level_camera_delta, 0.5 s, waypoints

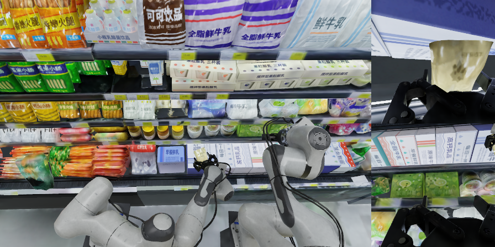R 428 857 456, 4 88 48, -100 2 4, 87. L 117 1252 529, -37 42 83, -91 0 -40, 88. Camera 1462, 1 85 52, 100 -2 0

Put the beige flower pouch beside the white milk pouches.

L499501499500499500500
